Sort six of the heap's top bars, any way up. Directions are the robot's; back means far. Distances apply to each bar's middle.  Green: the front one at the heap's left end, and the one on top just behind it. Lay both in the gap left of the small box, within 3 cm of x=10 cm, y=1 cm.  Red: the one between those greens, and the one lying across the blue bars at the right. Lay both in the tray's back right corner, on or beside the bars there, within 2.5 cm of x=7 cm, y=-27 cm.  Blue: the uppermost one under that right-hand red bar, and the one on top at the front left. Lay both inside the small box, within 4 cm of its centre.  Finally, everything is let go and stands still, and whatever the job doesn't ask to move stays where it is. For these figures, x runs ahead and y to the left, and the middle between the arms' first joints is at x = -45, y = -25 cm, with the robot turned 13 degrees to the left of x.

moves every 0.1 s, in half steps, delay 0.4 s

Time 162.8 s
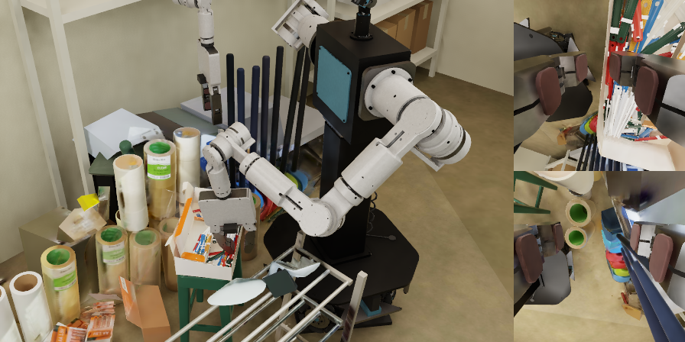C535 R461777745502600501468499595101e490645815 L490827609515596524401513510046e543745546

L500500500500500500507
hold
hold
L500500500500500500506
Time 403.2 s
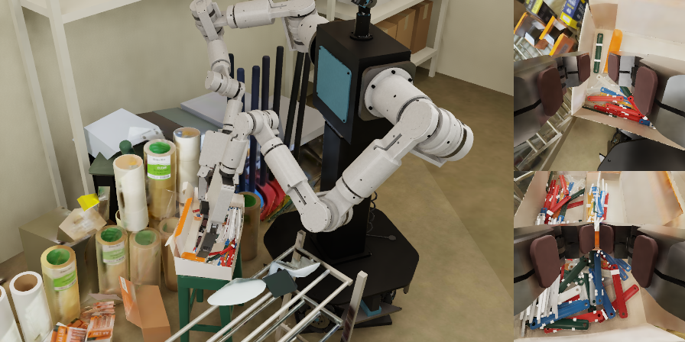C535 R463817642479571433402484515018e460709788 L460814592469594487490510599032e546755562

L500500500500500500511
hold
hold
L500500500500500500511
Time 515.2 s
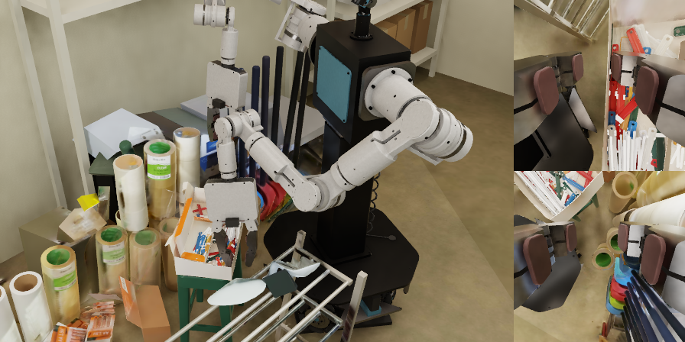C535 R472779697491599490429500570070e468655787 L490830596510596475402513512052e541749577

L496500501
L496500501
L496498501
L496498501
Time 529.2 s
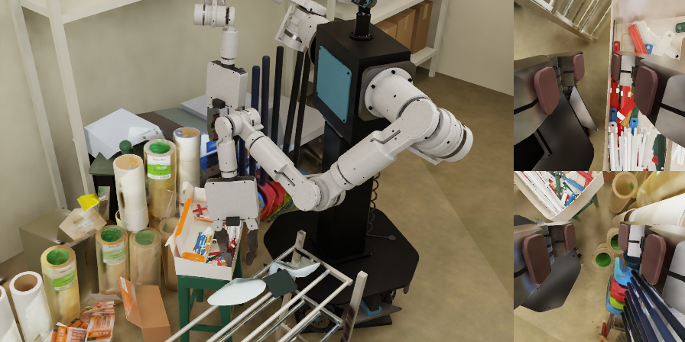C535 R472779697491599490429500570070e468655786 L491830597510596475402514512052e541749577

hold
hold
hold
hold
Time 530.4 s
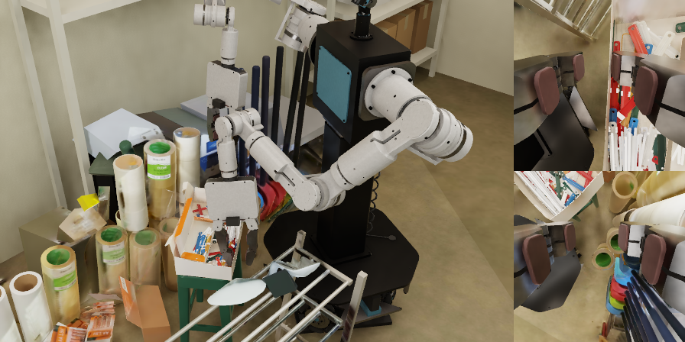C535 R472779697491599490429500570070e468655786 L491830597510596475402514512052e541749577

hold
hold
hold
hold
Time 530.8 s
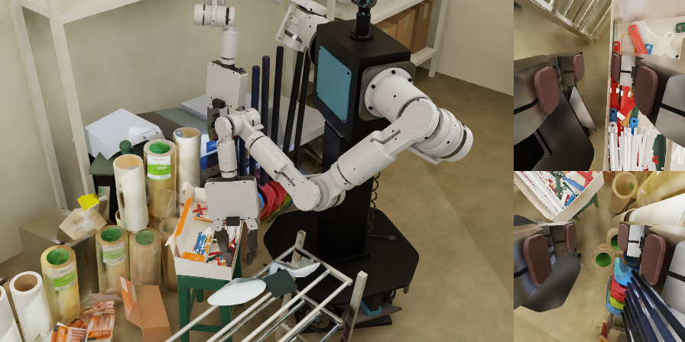C535 R472779697491599490429500570070e468655786 L491830597510596475402514512052e541749577

hold
hold
L498500499
L496502499
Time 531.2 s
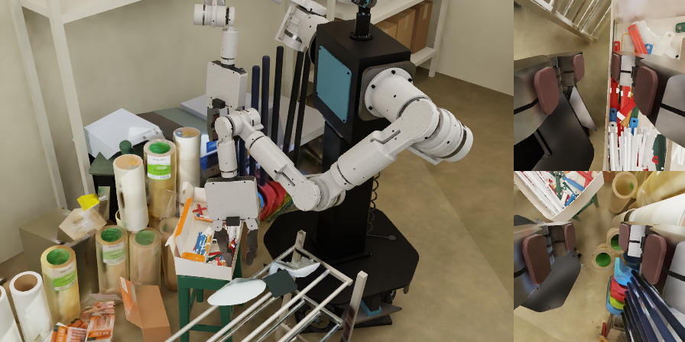C535 R472779697491599490429500570071e468655786 L491830597510596475402514512052e541749577

L496502499
L499502497
L499502497
L499504497
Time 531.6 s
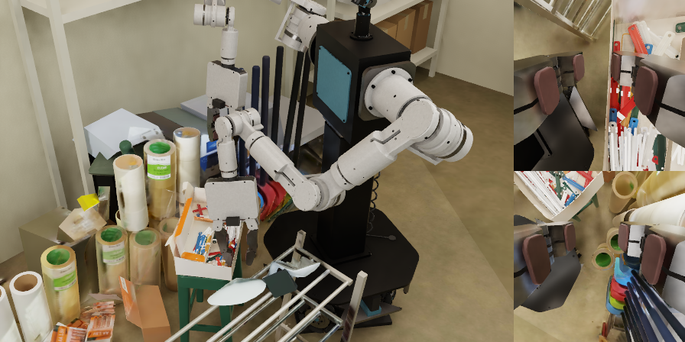C535 R472779697491599490429500570070e468655786 L491830597510596475402514512052e541749577

hold
L500502500
hold
hold
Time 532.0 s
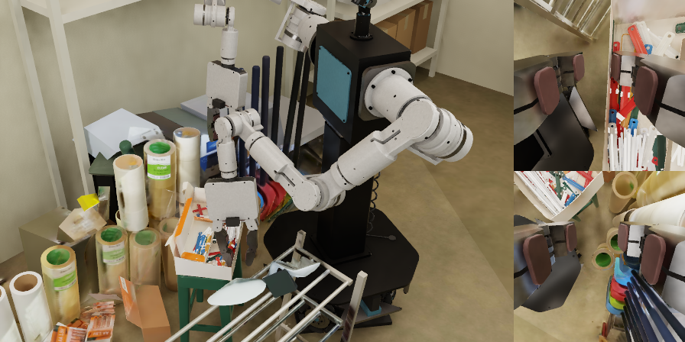C535 R472779697491599490429500570070e468655786 L490831597510596475402514512052e541749577

L500498500
L501496503
L501496503
hold
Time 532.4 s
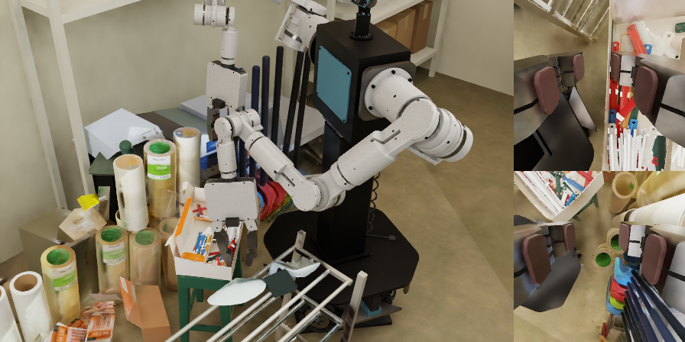C535 R472779697491599490429500570071e468655786 L490831597510596475402514513052e541749577

hold
hold
hold
hold
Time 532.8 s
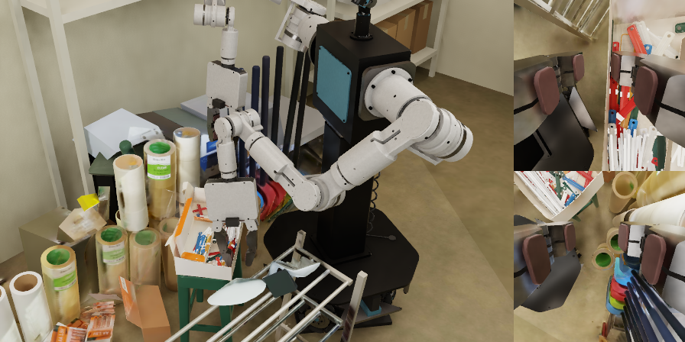C535 R472779697491599490429500570070e468655786 L490831597510596475402514512052e541749577

hold
hold
hold
hold
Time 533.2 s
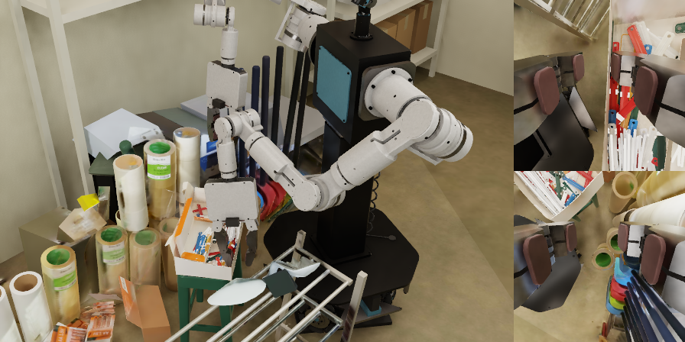C535 R472779697491599490429500570070e468655786 L490831597510596475402514512052e541749577

hold
hold
hold
hold
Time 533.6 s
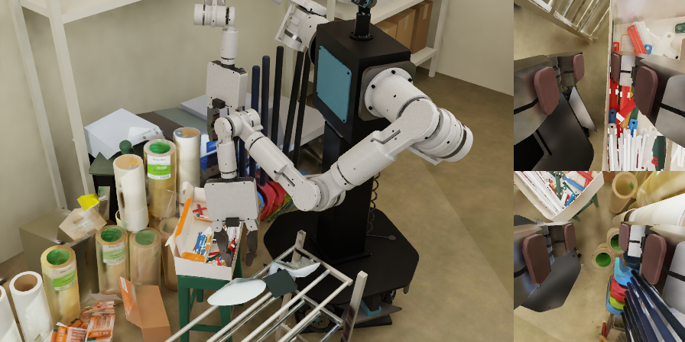C535 R472779697491599490429500570071e468655786 L490831597510596475402514512052e541749577

hold
hold
hold
hold
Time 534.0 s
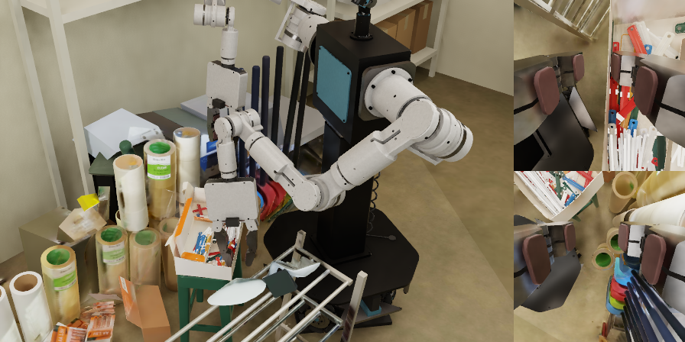C535 R472779697491599490429500570070e468655786 L490831597510596475402514512052e541749577

hold
hold
hold
hold
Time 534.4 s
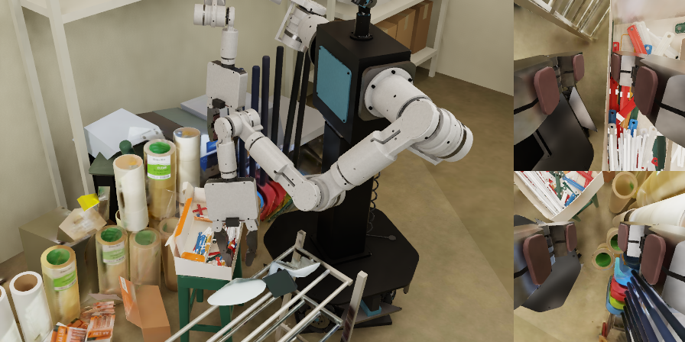C535 R472779697491599490429500570070e468655786 L490831597510596475402514512052e541749577

hold
hold
hold
hold
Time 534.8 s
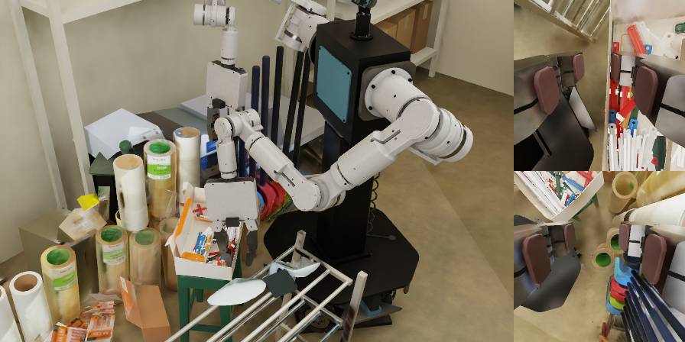C535 R472779697491599490429500570071e468655786 L490831597510596475402514512052e541749577

hold
hold
hold
hold
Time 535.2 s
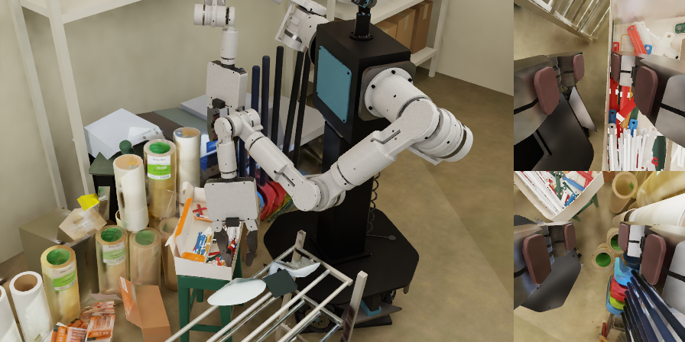C535 R472779697491599490429500570070e468655786 L490831597510596475402514512052e541749577

hold
hold
hold
hold
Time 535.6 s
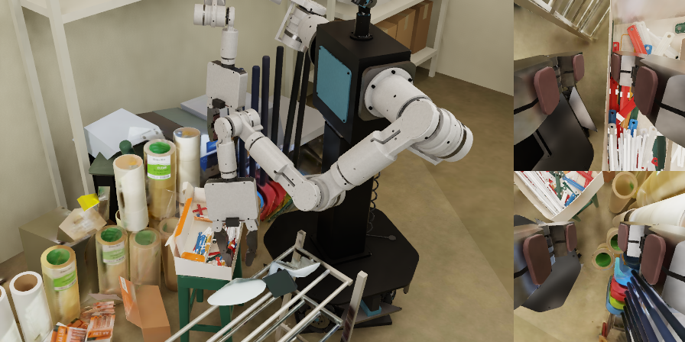C535 R472779697491599490429500570070e468655786 L490831597510596475402514512052e541749577

hold
hold
hold
hold
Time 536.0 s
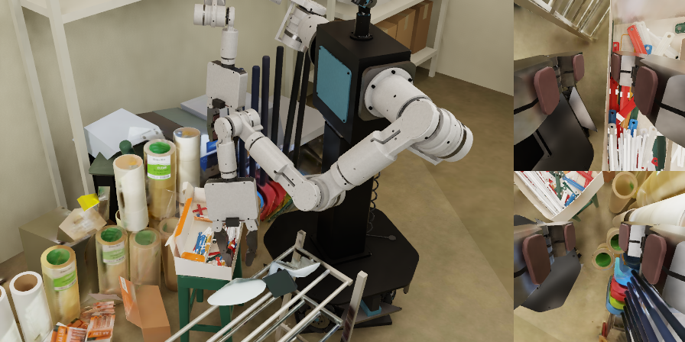C535 R472779697491599490429500570071e468655786 L490831597510596475402514512052e541749577

hold
hold
hold
hold
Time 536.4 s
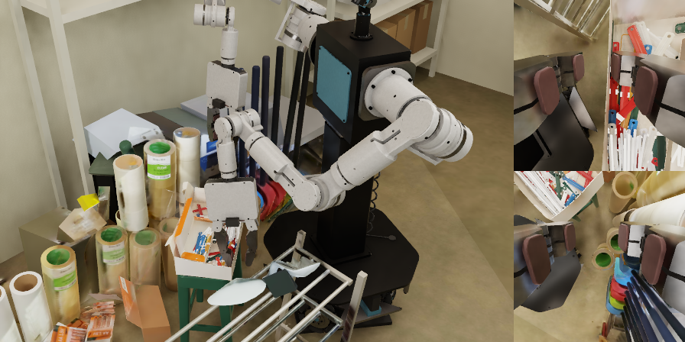C535 R472779697491599490429500570070e468655786 L490831597510596475402514512052e541749577

hold
hold
hold
hold
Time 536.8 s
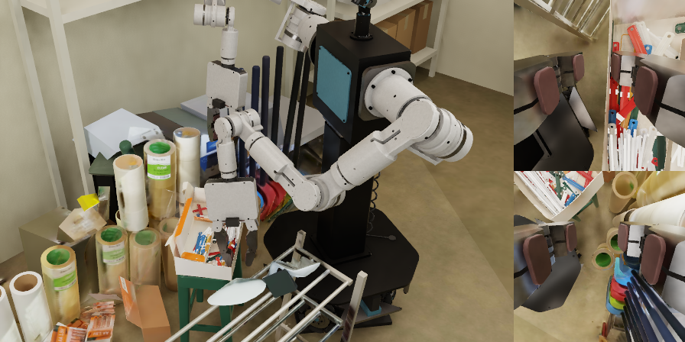C535 R472779697491599490429500570070e468655786 L490831597510596475402514512052e541749577

hold
hold
hold
hold
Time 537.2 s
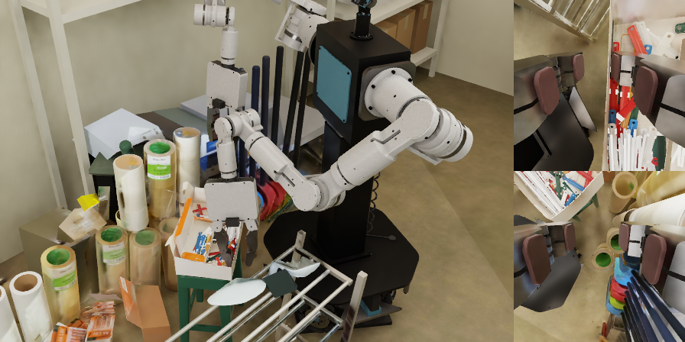C535 R472779697491599490429500570071e468655786 L490831597510596475402514512052e541749577

hold
hold
L501498498
L499496496
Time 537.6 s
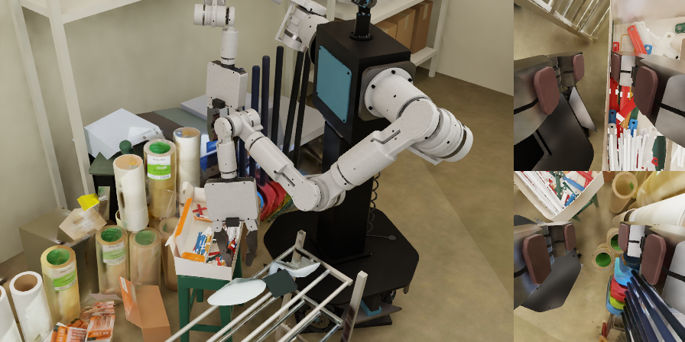C535 R472779697491599490429500570070e468655786 L490831597510596475402514512052e541749577

L500498494
L500500494
L499502496
hold
